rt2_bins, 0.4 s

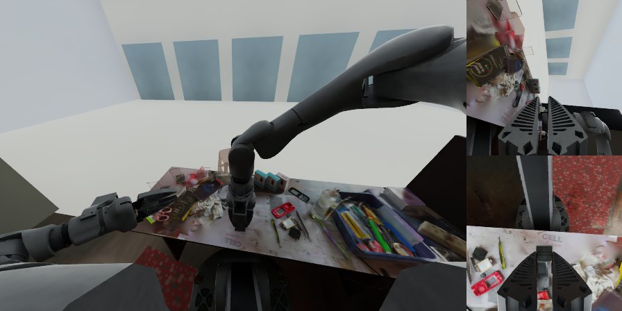R 187 4 85, -1 0 -100, 9 100 0, 37. L 209 251 230, 63 -76 -17, 11 -13 99, 22. Base. Camera -119 24 608, 84 1 -54, 0 -100 -2

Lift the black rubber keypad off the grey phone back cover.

0 132 125 166 129 136 76 184 129 102 122 129 129 124 209 128 128 128
